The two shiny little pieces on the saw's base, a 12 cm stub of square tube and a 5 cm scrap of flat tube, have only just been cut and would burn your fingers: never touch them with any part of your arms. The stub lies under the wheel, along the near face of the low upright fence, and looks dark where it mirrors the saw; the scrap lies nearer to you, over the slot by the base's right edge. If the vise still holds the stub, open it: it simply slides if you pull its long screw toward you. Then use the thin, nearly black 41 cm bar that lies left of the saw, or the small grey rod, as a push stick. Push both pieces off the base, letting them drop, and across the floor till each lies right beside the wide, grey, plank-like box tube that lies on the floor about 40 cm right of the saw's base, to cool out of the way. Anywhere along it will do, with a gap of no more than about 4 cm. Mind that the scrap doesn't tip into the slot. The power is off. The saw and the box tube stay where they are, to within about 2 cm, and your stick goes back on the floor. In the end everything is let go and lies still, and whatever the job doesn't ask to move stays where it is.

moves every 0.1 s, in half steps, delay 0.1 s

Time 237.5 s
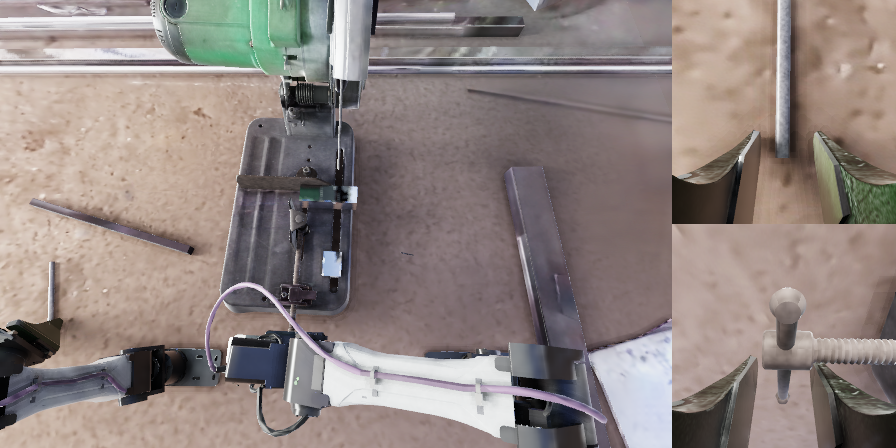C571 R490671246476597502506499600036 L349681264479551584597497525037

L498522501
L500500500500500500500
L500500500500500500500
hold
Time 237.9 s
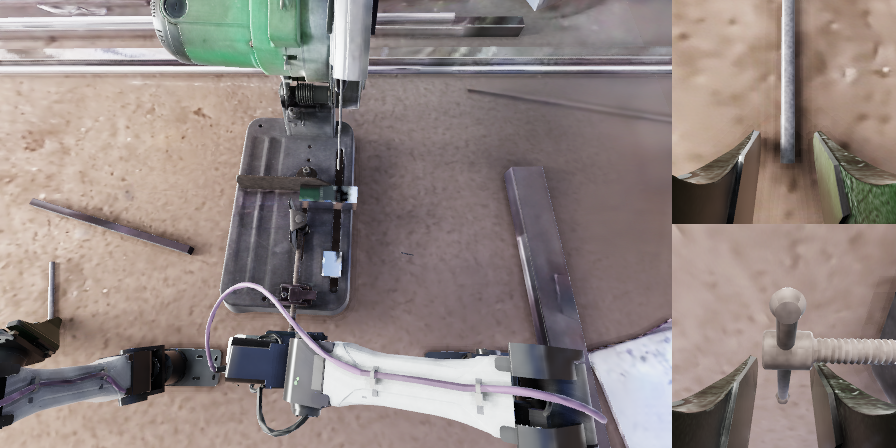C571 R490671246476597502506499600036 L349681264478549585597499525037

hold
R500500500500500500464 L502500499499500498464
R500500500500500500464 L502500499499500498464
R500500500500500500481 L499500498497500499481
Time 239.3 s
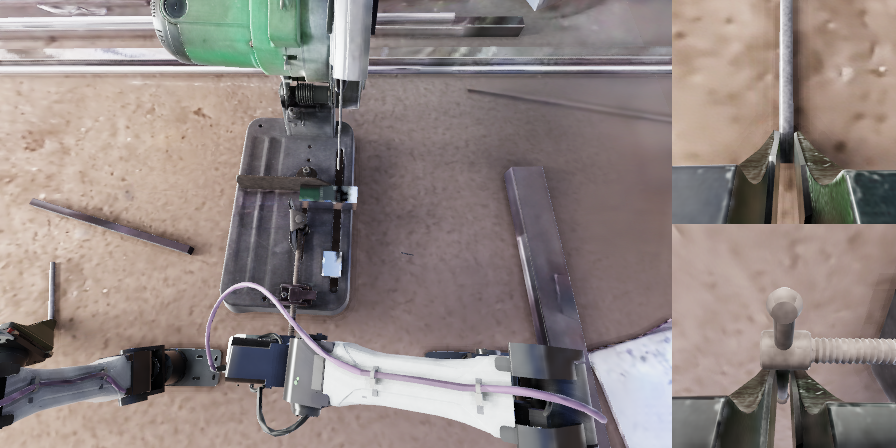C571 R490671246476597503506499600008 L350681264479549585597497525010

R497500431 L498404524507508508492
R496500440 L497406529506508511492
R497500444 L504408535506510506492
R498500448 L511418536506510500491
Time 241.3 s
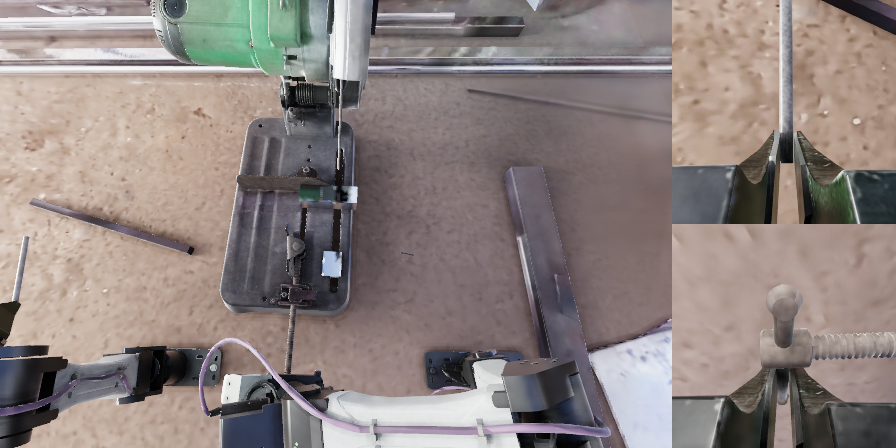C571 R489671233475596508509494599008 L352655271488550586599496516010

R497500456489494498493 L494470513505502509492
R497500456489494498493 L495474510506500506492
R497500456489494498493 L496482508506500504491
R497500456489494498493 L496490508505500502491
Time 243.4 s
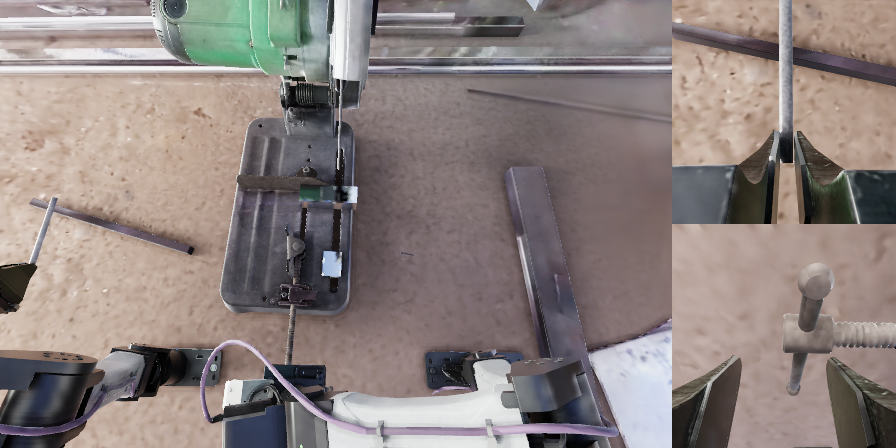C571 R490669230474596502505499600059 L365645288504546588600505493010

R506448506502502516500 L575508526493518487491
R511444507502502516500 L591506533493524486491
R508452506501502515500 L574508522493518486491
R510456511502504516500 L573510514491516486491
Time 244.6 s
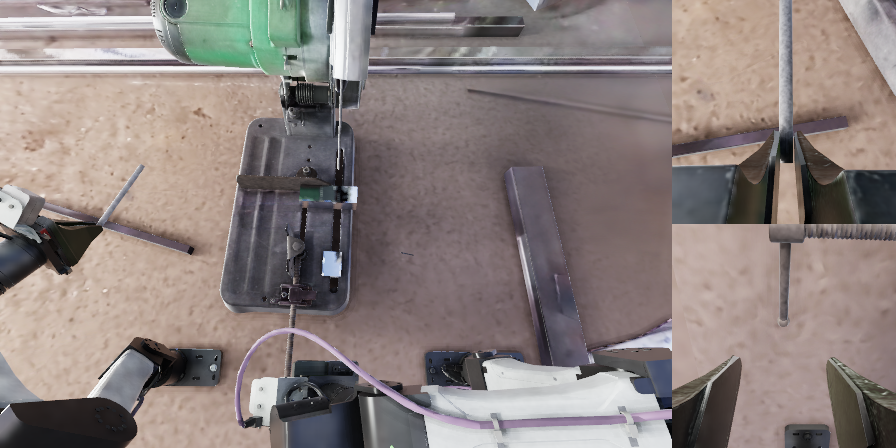C571 R501655232459591501505501600059 L399636303540544581589505454010

R496468531506504528500 L567512491483516495491
R503470533504504530500 L583510494483522495491
R495468527504504528500 L561512491484514497491
R493466528504502528500 L557512488485514499491
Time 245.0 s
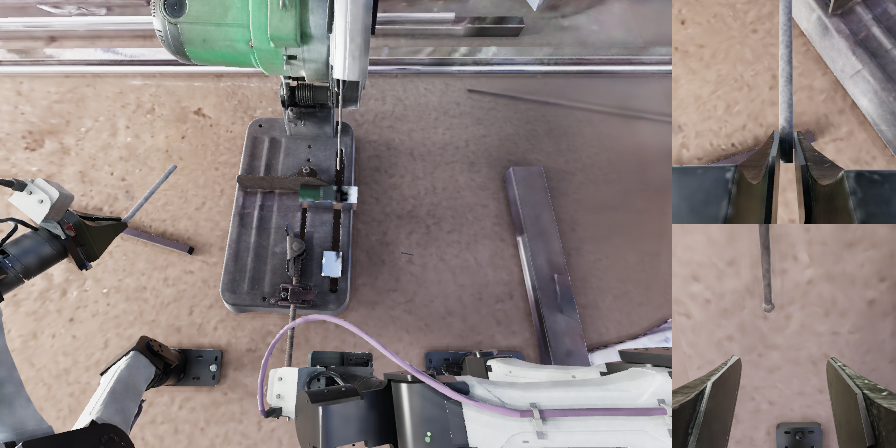C571 R505653236453588503507501600059 L412634303551544574581503442010

R492466526504502530500 L560512485485516501491
R500466530504502530500 L575508484485522501491
R495466523504502528500 L550510486487514500491
R493464522502500529500 L548516485488512502491
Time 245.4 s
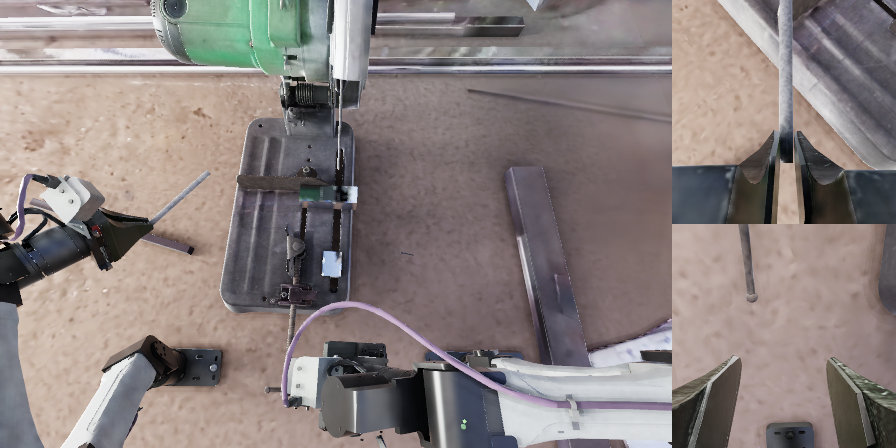C571 R508652239446584505508499600059 L425632301562545564571502430010

R495466523502500529500 L553520483489514504491
R501466527503500531500 L572522481489522506491
R494466519502500529500 L545524488491514505491
R494464519502498529500 L539530490492510507491
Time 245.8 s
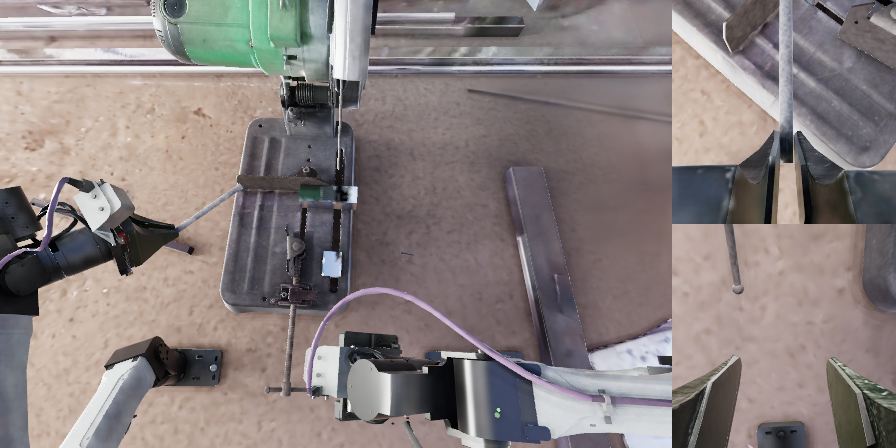C571 R512650243441580506509499600059 L437631297572545553560500420010

R495464521503498531500 L543532489494512506491
R501464525503498533500 L563532480494520508491
R493464517504498528500 L539524490496512508491
R493462517504496528500 L535524492498510507491
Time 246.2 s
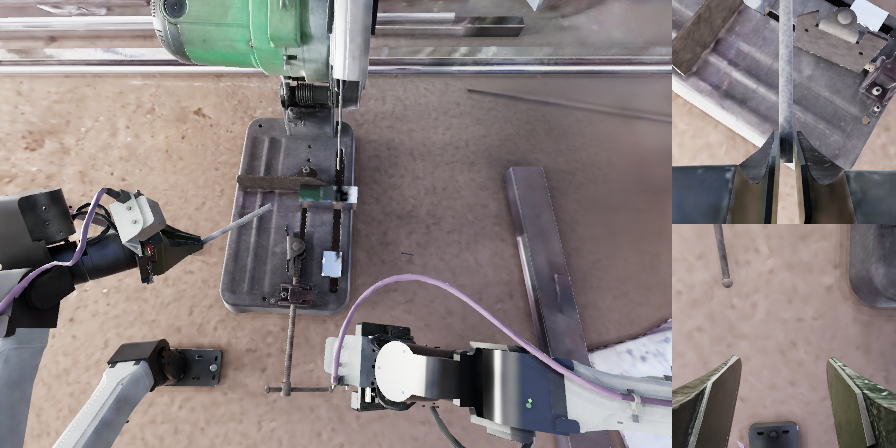C571 R515648245435575506510500600059 L448632292579546541547498412010

R496462518504496528500 L540528488499510509491
R505464526504498530500 L558530477499518509491
R498462518504496530500 L540526488501510508491
R499464515504496528500 L535524492501508508491
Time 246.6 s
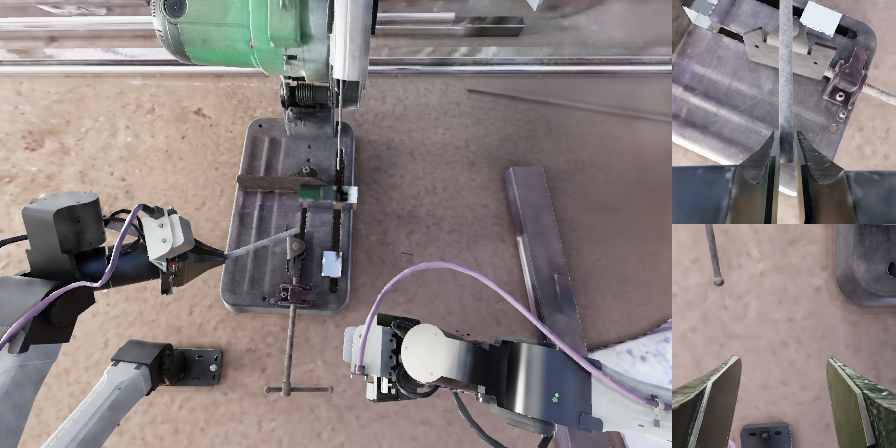C571 R518646249429570507511501599059 L458634286584546529534497406010

R501466515504494528500 L540526486501510508491
R506466521506496528500 L554526472503516508491
R501466515507494525500 L537524485503508508491
R495466510507492525500 L535522485505506507491
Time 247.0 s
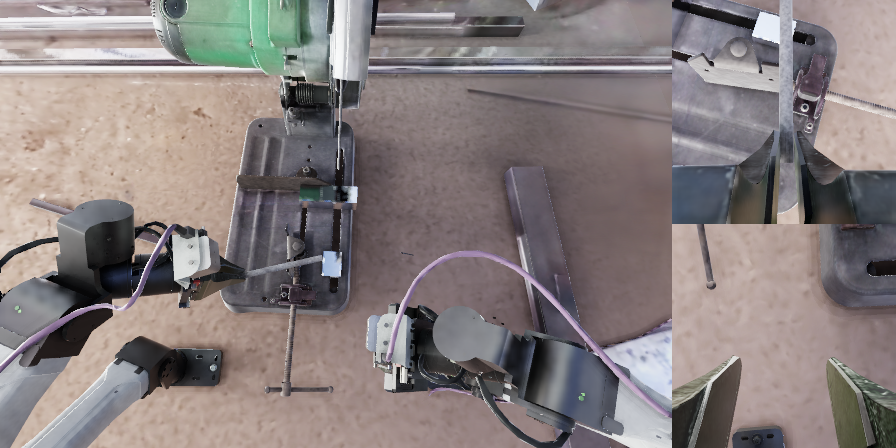C571 R521644252423563509513501599059 L467635278587547515519496402010

R495470510504492524500 L538520482506508506491
R495468517505494526500 L550522467506514506491
R491468512507492525500 L536520483506508504491
R480470503508490523500 L534518483508504504491
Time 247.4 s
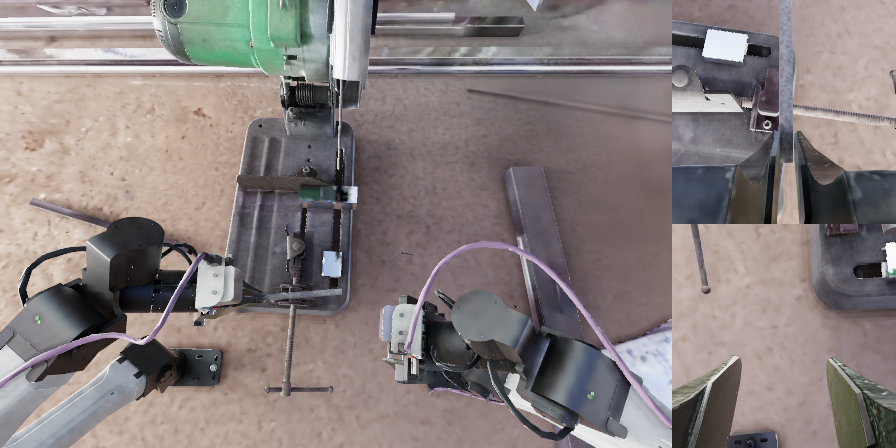C571 R523643254419558509513503599059 L474636268588548502505496400010

R470472500507490521500 L534516482508504504491
R467468503509494520500 L534514482508506504491
R458466508509496520500 L529512487508502504491
R453468510509498518500 L527512497510498503491
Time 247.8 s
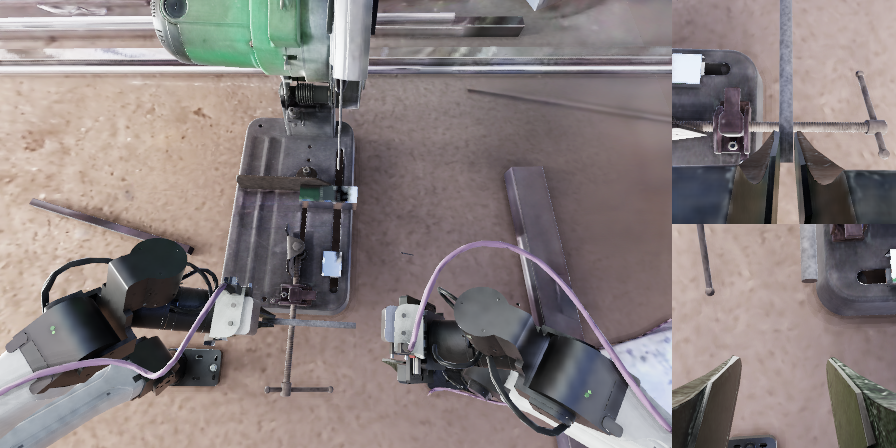C571 R522643253417556506510503599059 L479637260587549492494495400010

R450470516508502516500 L528514496509500501491
R454472521507506514500 L524514502509498501491
R464470524508508516500 L520514514509492501491
R464470525510508516500 L514514522509490501491
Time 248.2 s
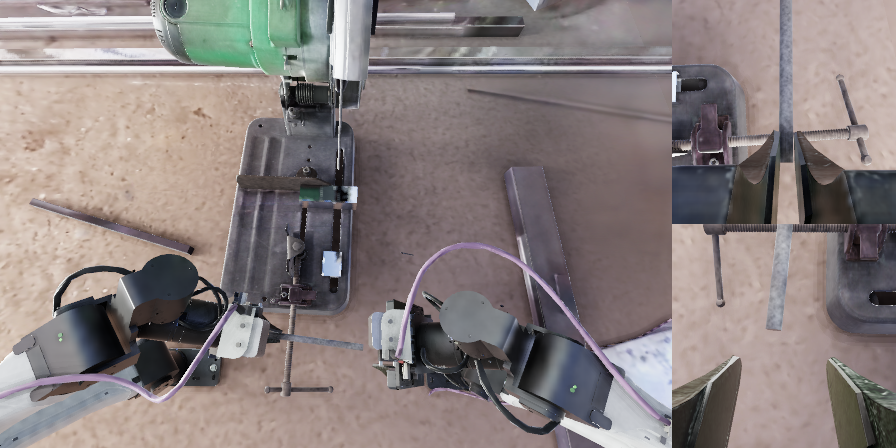C571 R518643252417555502505504600059 L481637254586549486486496401010

R464470524510508516500 L513514529509486501491
R461472522507508514500 L511516530507486502491
R461472522507508514500 L511514530509488501491
R461470522508508516500 L511514530509488501491
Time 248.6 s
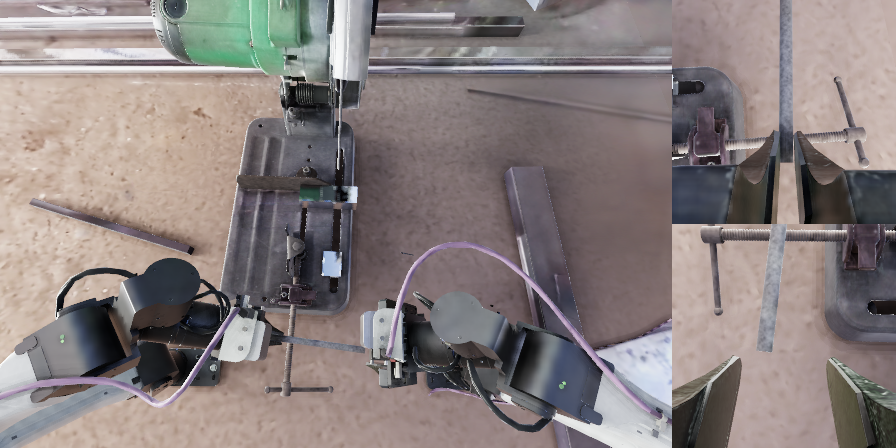C571 R515643252417555502505503600059 L482637254586549486487496401010

R461468522508508516500 L509512526507490502491
R468466522508508516500 L507508519505492502491
R474466522508508516500 L505504513504496501491
R478466521508508516500 L502502506
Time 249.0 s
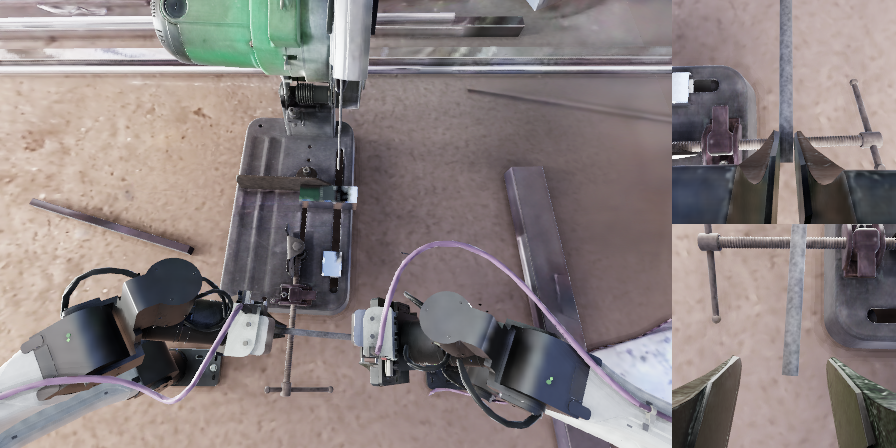C571 R513643253417555502505504600059 L483638257587549492491499400010

R477464519508508516500
R479466518508508516500
R479466518508508516500
R480468516507506514500
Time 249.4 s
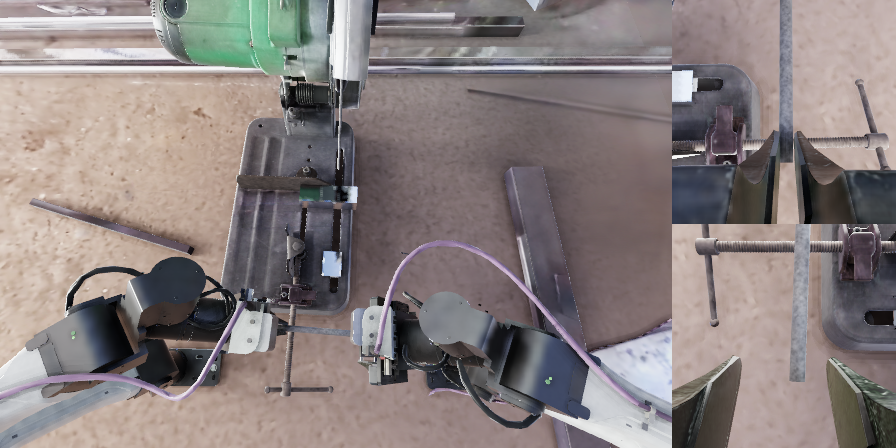C571 R512643253416554504507503600059 L483639258587550493492500400010

R485474512506504511500
R490480508505502509500
R495486504502500506500
R496490501
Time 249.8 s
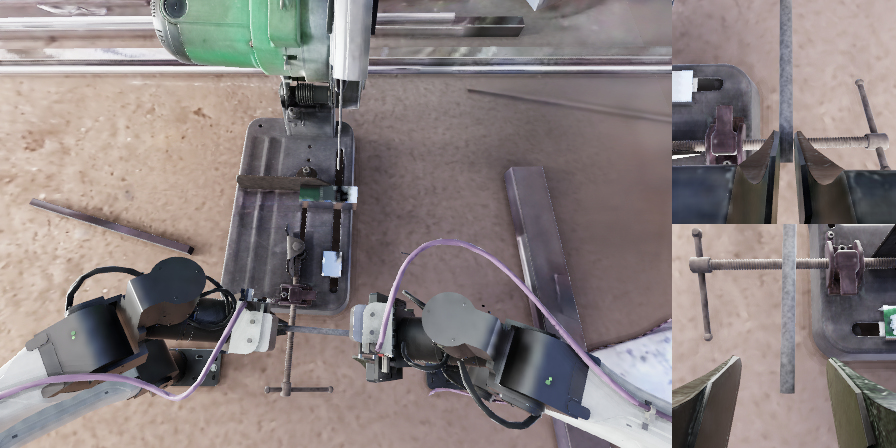C571 R510640255414550507509501600059 L483639258587550493492500400010

R500492500
R500494500
R502494499
R499494498
R499494498
R502496499
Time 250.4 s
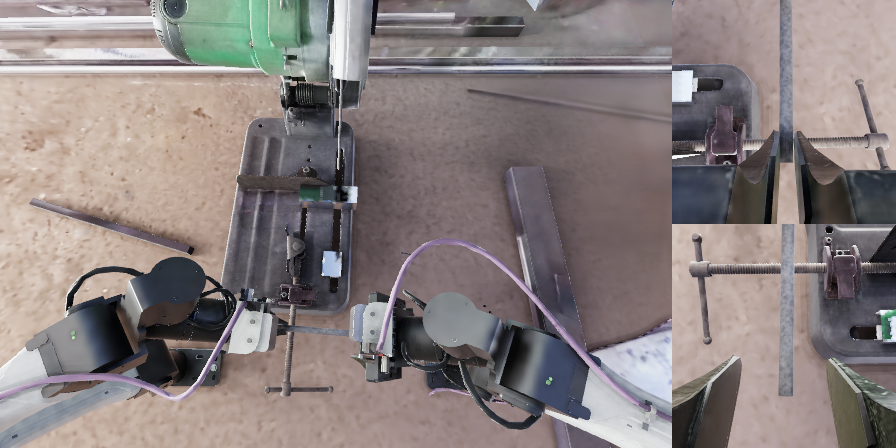C571 R510639255413549507509500600059 L483639258587550493492500400010

hold
hold
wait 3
R501502496
R501502496
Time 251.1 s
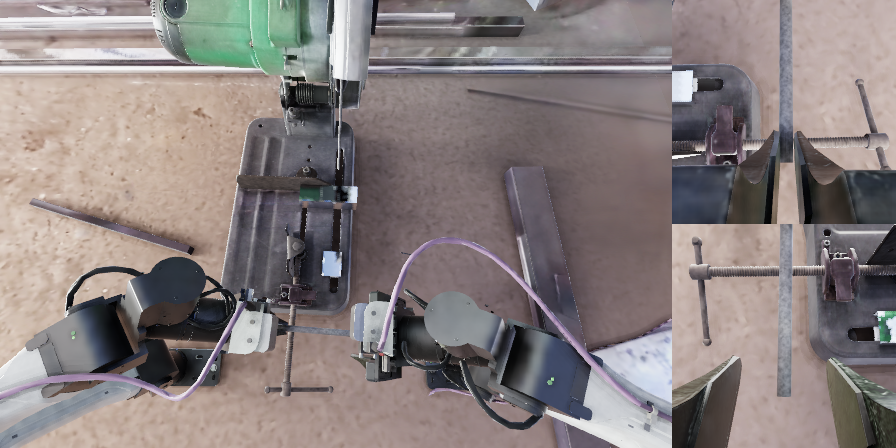C571 R509639256413549508509500600059 L483639258587550493492500400010

R501502497
R508504497500500500460
R512506498500500500460
R512508498499500498460
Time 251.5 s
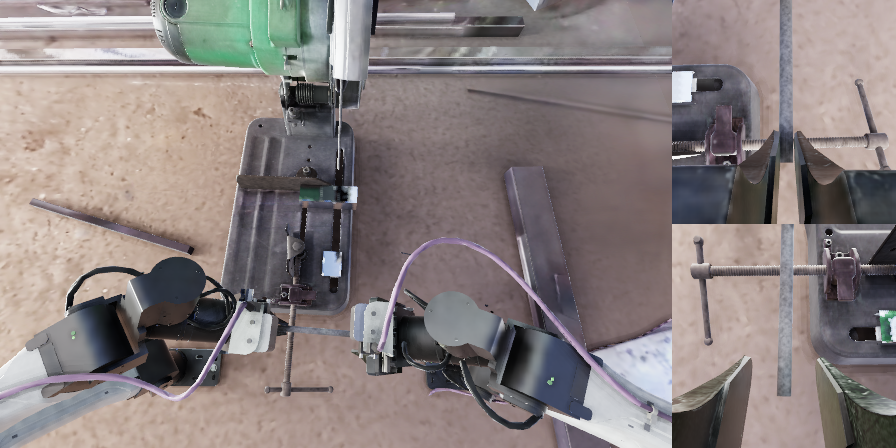C571 R510639255413549507509501600032 L483639258587550492491500400010

R508512499501500497480
R506514498501500496489
R506514498501500496491
R504516499501500496491
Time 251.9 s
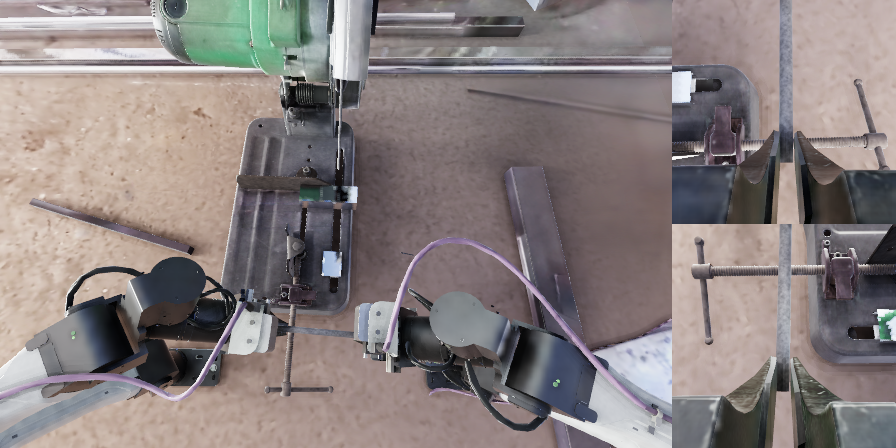C571 R510638255413548508509501600009 L483639257587549492491499400010

R504516499501500496491
R504516501
R504516501
R504516501
R504516501
R504514501
R504514501
R504510501
R504510501
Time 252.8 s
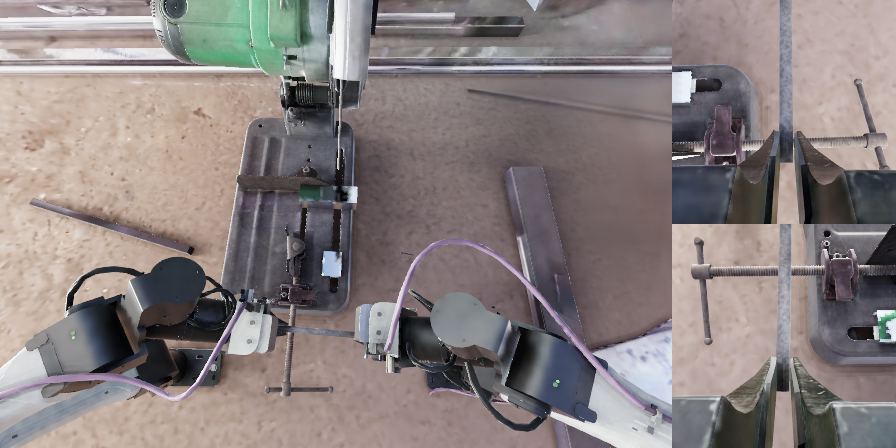C571 R510638255412547508509500600009 L483639257587549492491500400010

R506508500
R506508498
R504510499499500496515
R502512499499500496515
R502512499499500496513
R493494505
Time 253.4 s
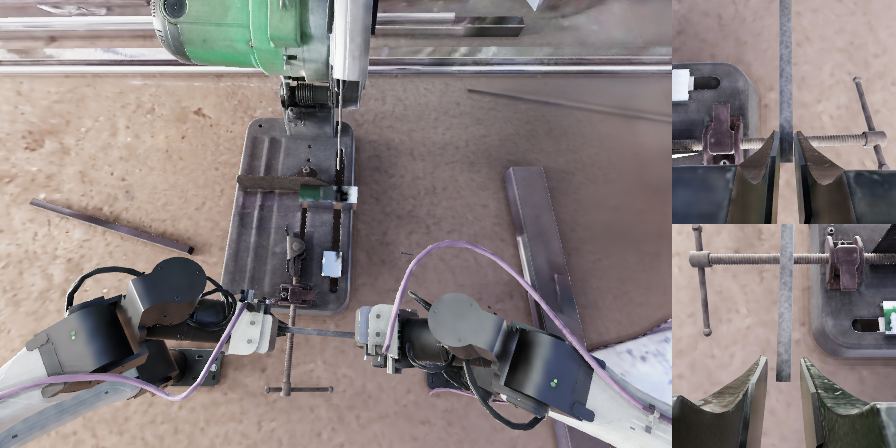C571 R512642255414551507508501600023 L483639257586550492491499400010

R487480507501502508500 L503496503
R486478507501502508500 L503496503
R486478507501502508500 L503496503
R486478507501502510500 L503496503
R486476507501502510500 L503496503
R485478505501502510500 L503496503
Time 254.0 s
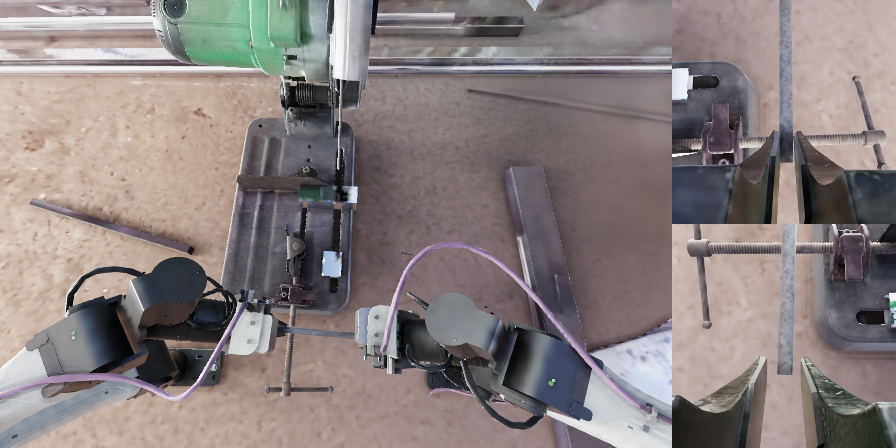C571 R513643254415552506508501600023 L483639257586550491491499400010

R487478505501502508500 L503496503
R489482504500502506500 L503496503
R492484503 L503496503
R494484502 L503496503
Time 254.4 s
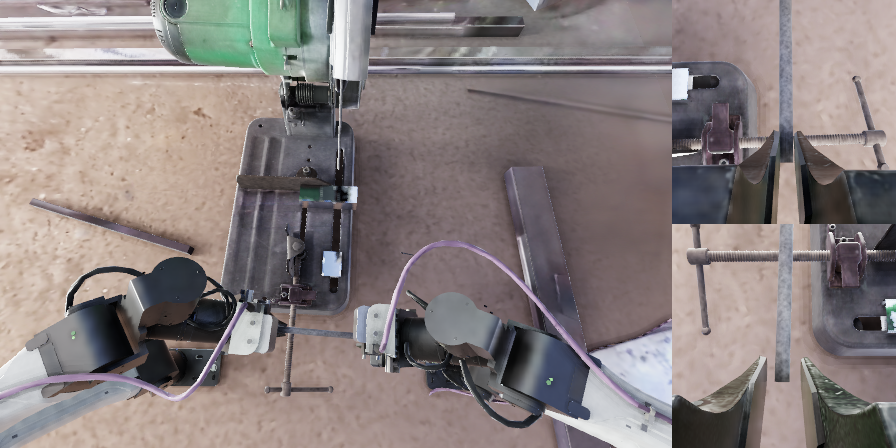C571 R511642255414551507508501600023 L483639257586550491491499400010

R496486501 L503498501
R498490501 L501498502
hold
hold
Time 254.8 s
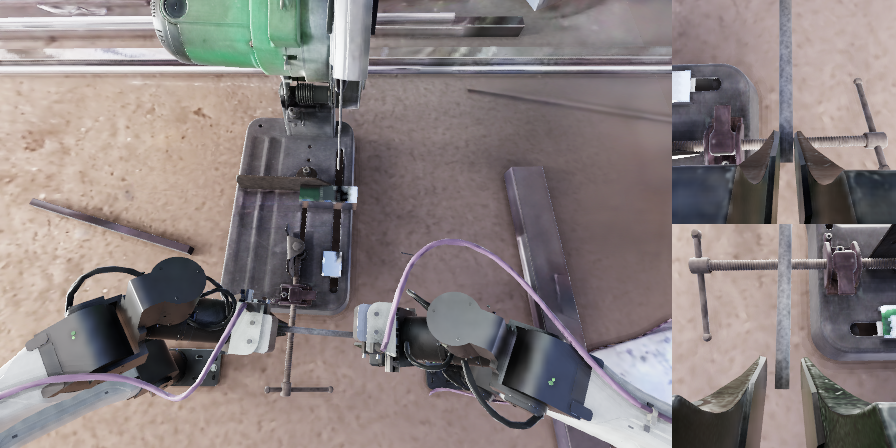C571 R511640255413549508509501600023 L483639257586550492491499400010

hold
R502500499500500500477
R502500499500500500477
R502502499500500500489
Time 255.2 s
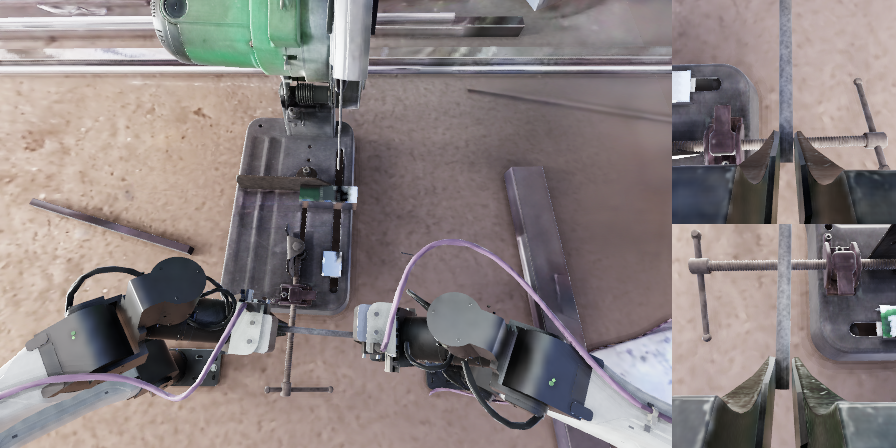C571 R511640255413549508509501600010 L483639257586550492491499400010

R502502499500498500491
R502502499500498500491
R502502499500498500491
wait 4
L500500500498500501536
L500500500498500501536
L499500498498500501529
